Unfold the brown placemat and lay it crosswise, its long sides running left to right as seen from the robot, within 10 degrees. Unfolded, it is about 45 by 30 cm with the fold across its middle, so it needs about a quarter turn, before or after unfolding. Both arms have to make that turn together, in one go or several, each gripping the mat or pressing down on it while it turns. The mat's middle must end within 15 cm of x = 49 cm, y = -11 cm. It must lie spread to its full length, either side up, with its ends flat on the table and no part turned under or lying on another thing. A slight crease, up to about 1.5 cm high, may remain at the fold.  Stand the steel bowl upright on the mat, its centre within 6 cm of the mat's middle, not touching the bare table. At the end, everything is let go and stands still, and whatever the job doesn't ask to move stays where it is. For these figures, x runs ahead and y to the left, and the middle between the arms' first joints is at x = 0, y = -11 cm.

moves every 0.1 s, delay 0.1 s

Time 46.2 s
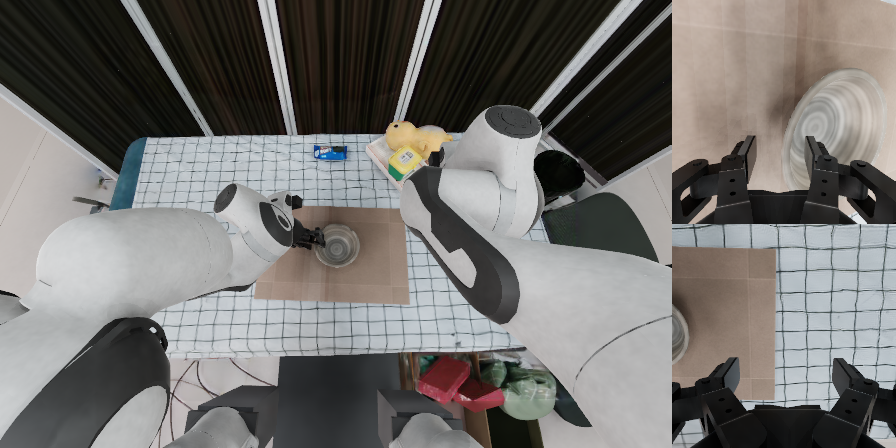C567 R558658318501600500600499496075e549545210 L485701318549587498587451498040e439558244

L476457494
L468444489
L463438476
L460436465
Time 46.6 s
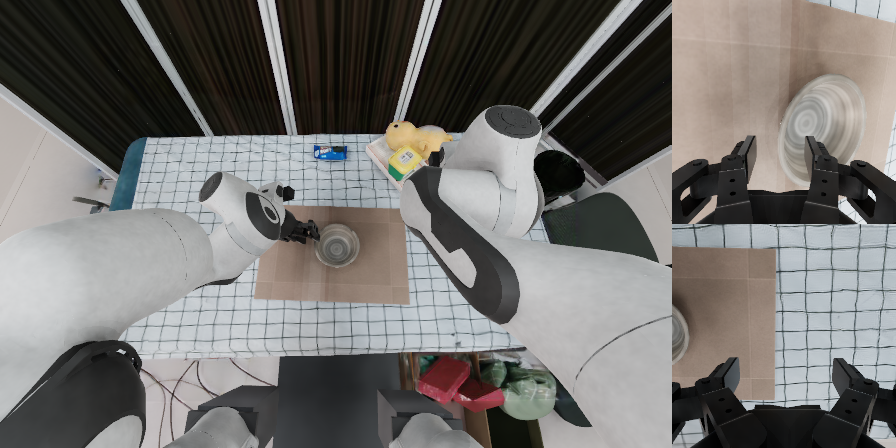C567 R558658318501600500600499496075e549545210 L480689320549587498587451498040e437554236

L464445460
L467455460
L476474468
L484490478
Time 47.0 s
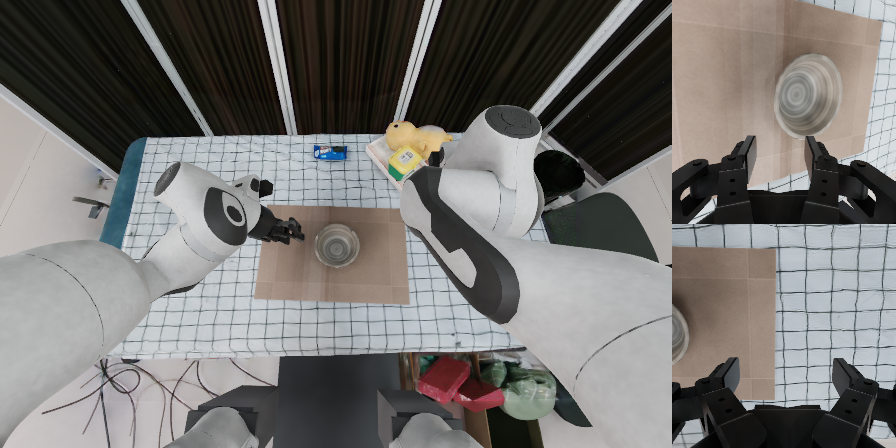C567 R558658318501600500600499496075e549545210 L471672311550586499586450498040e432546221

L489501486
L492506491
L493507493
L493506494
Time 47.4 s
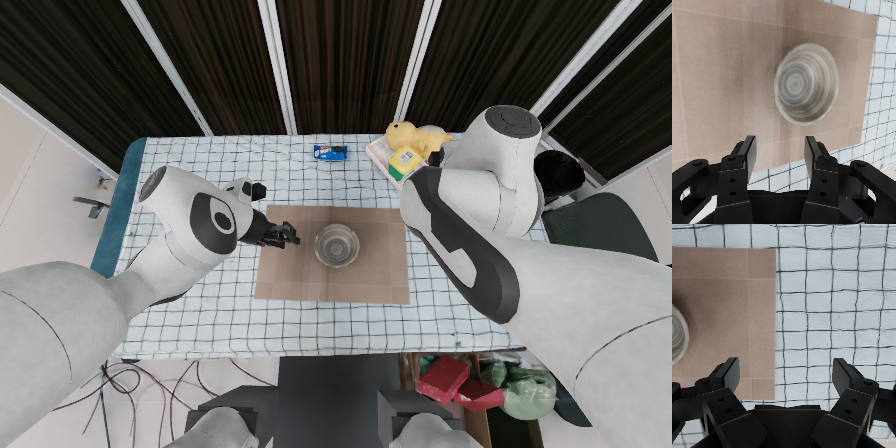C567 R558658318501600500600499496075e549545210 L471671309550587499587450498040e432545217

L494505496
L495503498
L498502499
hold
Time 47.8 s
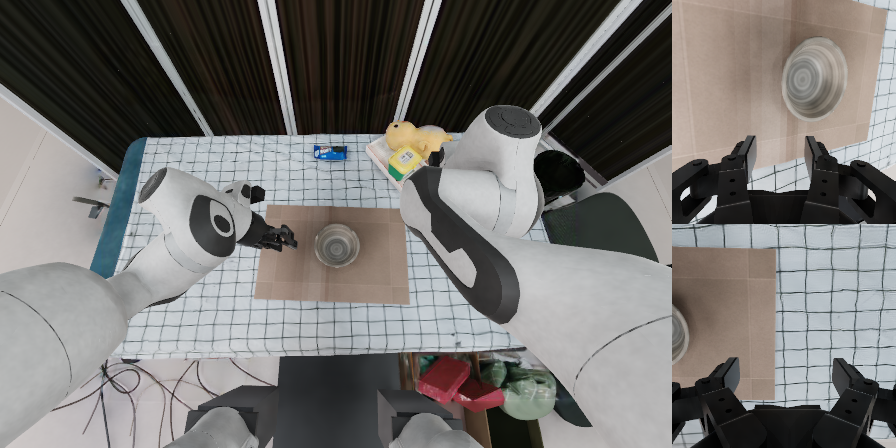C567 R558658318501600500600499496075e549545210 L469672308548587497587452498040e431545217

hold
hold
hold
hold
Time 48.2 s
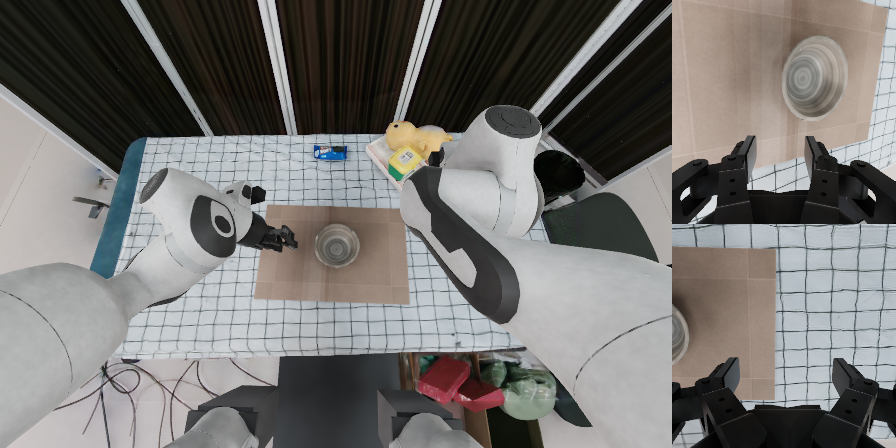C567 R558658318501600500600499496075e549545210 L469673308548588497588452498040e432545217

hold
hold
hold
hold
hold
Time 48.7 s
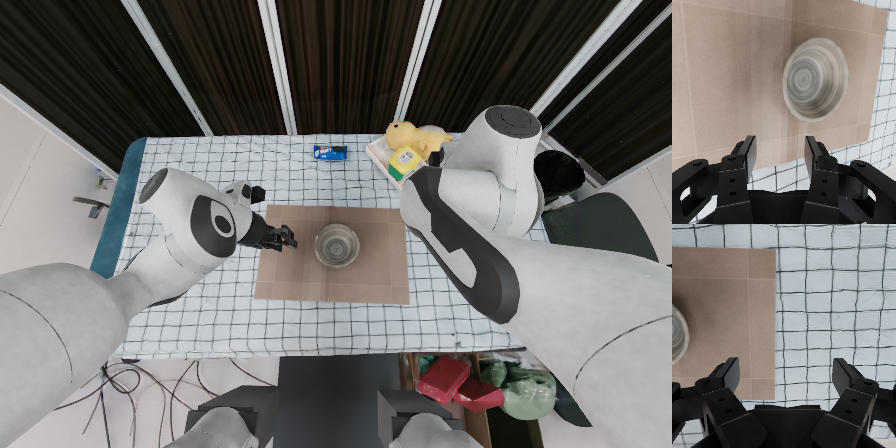C567 R558658318501600500600499496075e549545210 L469673308548588498588452498040e432545217

hold
hold
hold
hold
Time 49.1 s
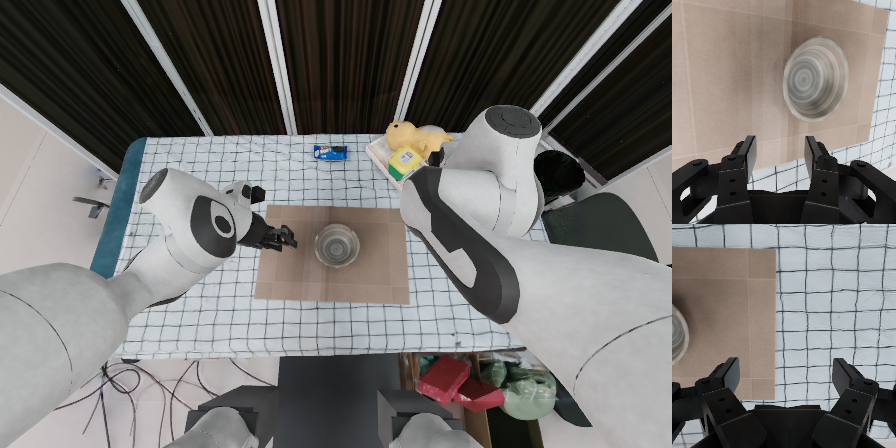C567 R558658318501600500600499496075e549545210 L469673308548588498588452498040e432545217

hold
hold
hold
hold
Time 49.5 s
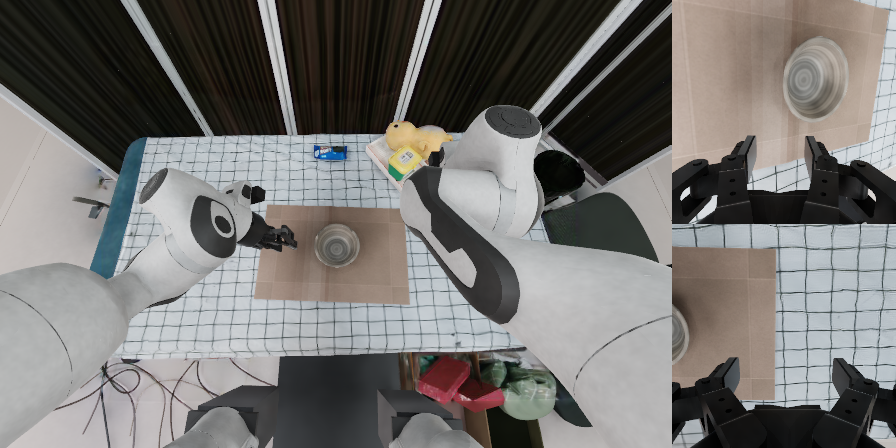C567 R558658318501600500600499496075e549545210 L469673308548588498588452498040e432545217

hold
hold
hold
hold
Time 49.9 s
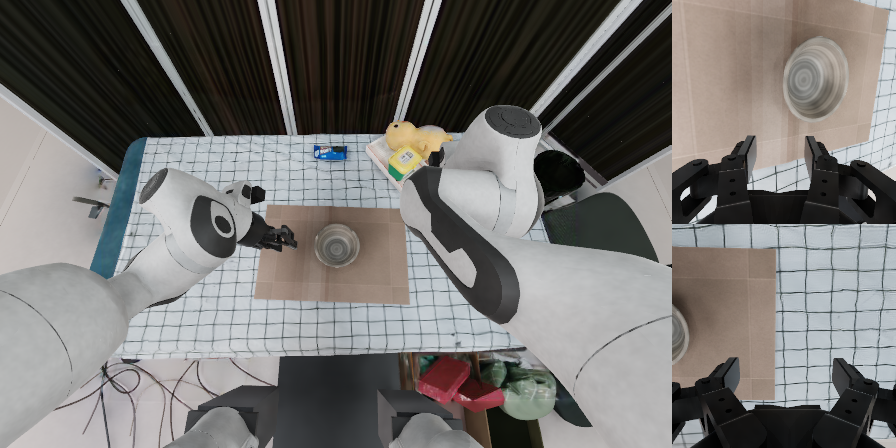C567 R558658318501600500600499496075e549545210 L469673308548588498588452498040e432545217

done
